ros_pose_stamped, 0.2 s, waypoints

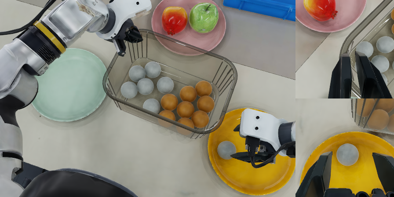R 267 -167 76, -11 60 -79, 99 11 -5, 51. L 414 97 122, 39 -46 -80, -75 -66 1, 7. Camera 68 -43 695, 35 12 -93, 33 -94 0
right_pose: {position: {x: 0.2669, y: -0.1670, z: 0.0762}, orientation: {x: -0.636, y: -0.702, z: -0.196, w: 0.254}}
right_gripper: {position: 0.0511}
left_pose: {position: {x: 0.4140, y: 0.0970, z: 0.1216}, orientation: {x: 0.865, y: -0.392, z: 0.284, w: 0.135}}
left_gripper: {position: 0.0067}

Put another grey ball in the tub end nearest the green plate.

right_pose: {position: {x: 0.2631, y: -0.1712, z: 0.0665}, orientation: {x: -0.637, y: -0.700, z: -0.198, w: 0.255}}
right_gripper: {position: 0.0520}
left_pose: {position: {x: 0.4139, y: 0.0968, z: 0.1218}, orientation: {x: 0.865, y: -0.392, z: 0.283, w: 0.135}}
left_gripper: {position: 0.0000}
